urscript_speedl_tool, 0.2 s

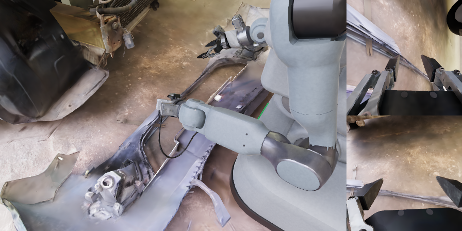R 132 722 998, -73 59 34, 44 3 90, 101. L -23 802 752, -30 59 74, 12 -75 65, 44. Camera 954, 0 76 64, 100 0 0

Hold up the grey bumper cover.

speedl(in_tool([0.000, 0.000, 0.000, 0.00, 0.00, 0.00]), a=5) # right
rq_move(0) # right
speedl(in_tool([-0.082, 0.004, 0.065, -0.17, -0.15, -0.60]), a=5) # left
rq_move(145) # left
